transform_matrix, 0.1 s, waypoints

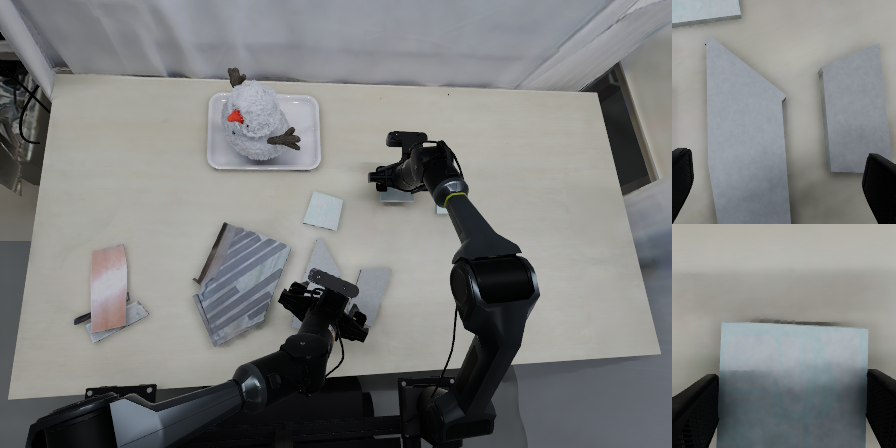R 478 -258 41, 19 -1 -98, 2 -100 2, 75. L 205 -85 120, 44 -23 -87, -43 -90 2, 94. Camera 154 -1 871, 25 -13 -96, -1 -99 13
right matrix: 0.981 0.019 0.192 0.478 0.022 -1.000 -0.014 -0.258 0.191 0.018 -0.981 0.041; gripper: 0.075
left matrix: 0.788 -0.432 0.439 0.205 -0.364 -0.902 -0.234 -0.085 0.497 0.024 -0.867 0.120; gripper: 0.094

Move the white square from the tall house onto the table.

right matrix: 0.977 0.022 0.212 0.485 0.024 -1.000 -0.005 -0.259 0.212 0.010 -0.977 0.022; gripper: 0.034
left matrix: 0.792 -0.386 0.473 0.180 -0.325 -0.923 -0.208 -0.145 0.517 0.011 -0.856 0.109; gripper: 0.091
